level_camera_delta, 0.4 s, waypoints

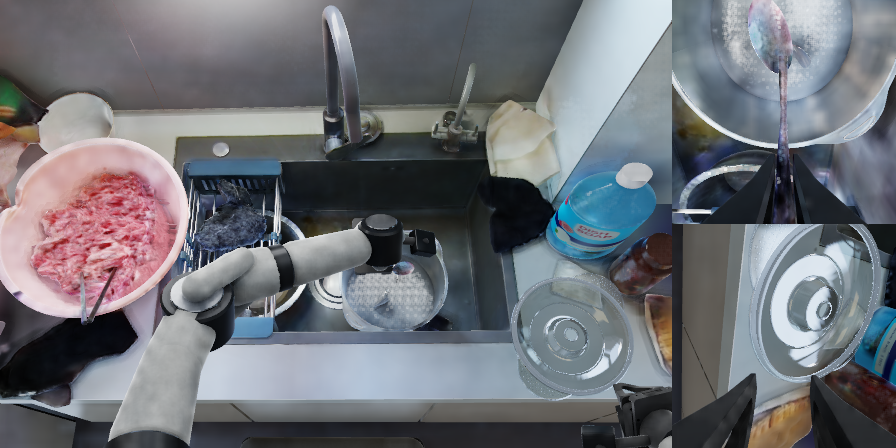R 415 964 140, -12 82 57, -17 -58 80, 33. L 40 1066 400, -3 100 -1, 3 -1 -100, 11. Camera 1287, -2 91 41, 100 2 0

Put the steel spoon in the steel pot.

R500500500500500500501 L500580500501500500489
